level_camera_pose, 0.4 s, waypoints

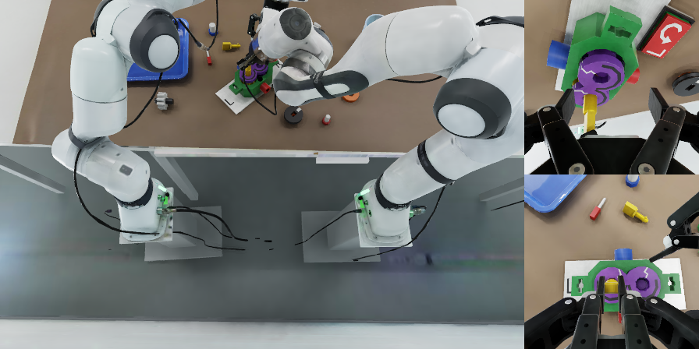R -33 856 655, -34 87 37, 75 1 66, 17. L 22 880 705, -20 86 -47, 91 -2 -42, 76. Camera 1001, 1 95 31, 100 -1 0
R492714414466587537575501566017 L505720426480586453591498458076

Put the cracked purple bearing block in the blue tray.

R491714414466587537575501566000 L503721427479587455590500457076
